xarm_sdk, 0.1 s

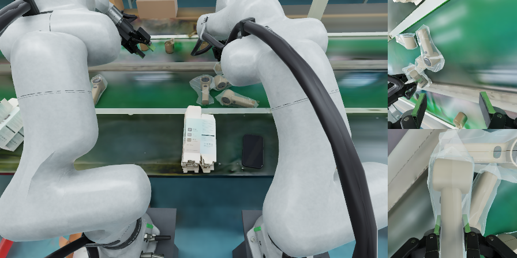R 773 -104 68, 7 -4 -100, -68 -74 -2, 28. L 718 253 181, -6 -62 -78, 29 74 -61, 76. Camera -110 5 717, 59 4 -80, 3 -100 -3
right.set_servo_cartesian([772.9, -103.8, 68.0, -179.0, -4.7, -42.6])
right.set_gripper_position(280)
left.set_servo_cartesian([718.4, 253.1, 181.4, -141.7, 7.5, 164.7])
left.set_gripper_position(750)

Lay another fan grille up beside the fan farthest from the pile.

right.set_servo_cartesian([752.9, -89.1, 115.1, -177.5, -3.5, -41.5])
right.set_gripper_position(3)
left.set_servo_cartesian([729.6, 228.3, 184.0, -136.8, 7.6, 163.9])
left.set_gripper_position(744)
